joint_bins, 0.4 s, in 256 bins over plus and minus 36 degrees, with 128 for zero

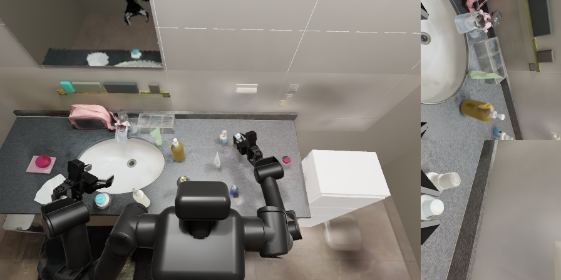R joints -5 -23 9 -111 -22 40 11, 546 -172 125, 82 41 -39, 44 -90 -3, 29. L joints 33 26 75 -153 24 72 -69, 255 426 298, 75 -31 -58, -39 -92 -1, 107. Camera -96 -19 1235, 48 0 -87, 3 -100 2

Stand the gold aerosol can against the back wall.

72 127 145 173 143 134 181 34 128 128 128 128 128 128 128 255
